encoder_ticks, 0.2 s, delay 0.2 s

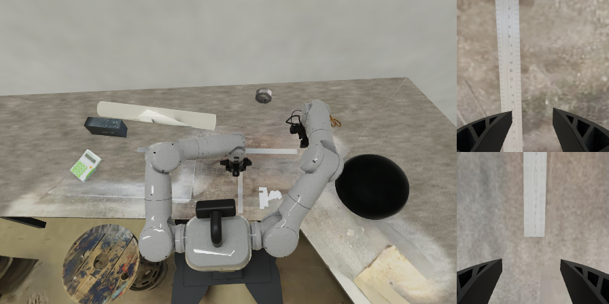R joints -138 59 91 -64 62 -9 65, 481 -428 123, 0 0 -100, 100 -6 0, 50. L joints 151 92 -147 -87 -25 -20 -61, 359 -79 74, -1 1 -100, 6 100 1, 44. Camera -140 -47 1257, 46 0 -89, -4 -100 -2
474,2715,3088,1317,2750,1950,2790,50,3762,3096,372,1057,1769,1826,1356,44

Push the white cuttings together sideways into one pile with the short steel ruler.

474,2715,3088,1317,2750,1950,2791,50,3703,3017,366,999,1757,1796,1334,45
